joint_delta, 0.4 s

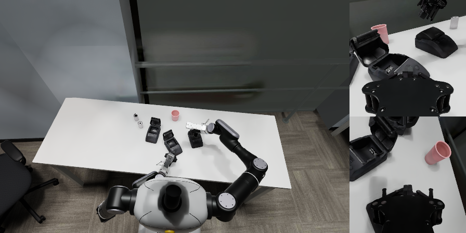R joints 73 45 -84 -82 30 21 38, 556 -112 119, 37 52 -77, 93 -16 34, 0. L joints 4 28 53 -111 -14 15 35, 400 5 67, 91 -32 -27, -37 -92 -14, 0. Camera -168 -1 1349, 56 1 -83, 6 -100 3

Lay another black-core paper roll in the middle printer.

R483531512537522437507549 L500500500501500500500500
